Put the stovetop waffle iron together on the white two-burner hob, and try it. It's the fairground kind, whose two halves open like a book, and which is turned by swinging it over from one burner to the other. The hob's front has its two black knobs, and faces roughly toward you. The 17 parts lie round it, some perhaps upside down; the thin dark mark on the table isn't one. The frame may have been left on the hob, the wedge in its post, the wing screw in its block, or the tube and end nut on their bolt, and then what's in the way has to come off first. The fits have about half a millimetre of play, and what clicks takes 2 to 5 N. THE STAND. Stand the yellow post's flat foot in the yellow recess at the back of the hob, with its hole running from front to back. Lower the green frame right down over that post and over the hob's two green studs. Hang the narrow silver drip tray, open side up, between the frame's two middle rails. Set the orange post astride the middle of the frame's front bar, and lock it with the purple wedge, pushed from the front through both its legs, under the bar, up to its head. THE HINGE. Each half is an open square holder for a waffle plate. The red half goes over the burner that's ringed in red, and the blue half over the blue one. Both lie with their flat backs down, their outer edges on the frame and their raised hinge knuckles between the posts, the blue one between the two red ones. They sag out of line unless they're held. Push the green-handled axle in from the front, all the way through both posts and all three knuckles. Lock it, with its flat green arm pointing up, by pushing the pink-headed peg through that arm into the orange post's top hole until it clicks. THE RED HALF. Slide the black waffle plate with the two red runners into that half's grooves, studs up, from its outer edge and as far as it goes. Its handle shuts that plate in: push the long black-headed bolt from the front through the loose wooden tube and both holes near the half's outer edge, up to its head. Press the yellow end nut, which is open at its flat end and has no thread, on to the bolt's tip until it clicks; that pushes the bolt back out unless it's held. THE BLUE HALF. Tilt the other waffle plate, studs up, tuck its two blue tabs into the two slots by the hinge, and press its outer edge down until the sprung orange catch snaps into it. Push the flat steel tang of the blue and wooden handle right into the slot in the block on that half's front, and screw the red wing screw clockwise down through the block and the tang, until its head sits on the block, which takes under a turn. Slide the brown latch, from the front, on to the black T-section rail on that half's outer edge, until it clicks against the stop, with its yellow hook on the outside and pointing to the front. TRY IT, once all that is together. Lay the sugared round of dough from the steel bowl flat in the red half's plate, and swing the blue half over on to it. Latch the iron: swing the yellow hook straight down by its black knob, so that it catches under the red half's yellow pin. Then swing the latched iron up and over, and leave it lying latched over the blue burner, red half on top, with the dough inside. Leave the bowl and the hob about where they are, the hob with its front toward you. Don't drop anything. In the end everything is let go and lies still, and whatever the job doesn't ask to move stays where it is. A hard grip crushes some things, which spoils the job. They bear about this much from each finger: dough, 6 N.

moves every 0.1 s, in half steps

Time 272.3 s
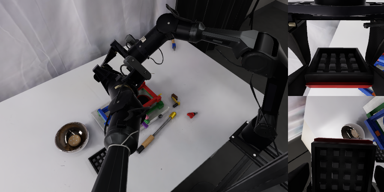C552 R474612356425558467566572479097 L476609351473550582566571478084

hold
hold
hold
hold
R500500500498502499472
R500500500498502499472
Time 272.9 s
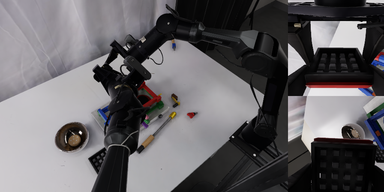C552 R474612356425558467566572479084 L476609351473550582566572478084

R502500501498500499485
R500500500500500500486
R500500500500500500486
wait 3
L500500500500500500514
L500500500500500500510
L500500500500500500506
